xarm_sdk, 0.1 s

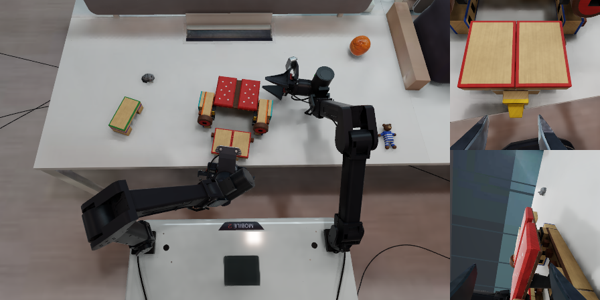R 522 -106 103, 15 99 0, 20 -3 -98, 72. L 234 38 58, 70 -11 -71, -15 -99 0, 49. Camera -42 57 907, 36 -1 -93, -1 -100 1
right.set_servo_cartesian([522.2, -106.4, 103.5, -89.9, -11.8, -8.7])
right.set_gripper_position(690)
left.set_servo_cartesian([234.0, 38.4, 58.2, 179.8, -44.9, -8.6])
left.set_gripper_position(474)

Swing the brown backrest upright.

right.set_servo_cartesian([522.7, -102.2, 103.4, -90.0, -11.8, -9.0])
right.set_gripper_position(684)
left.set_servo_cartesian([238.9, 37.2, 52.3, 179.6, -45.0, -8.5])
left.set_gripper_position(473)
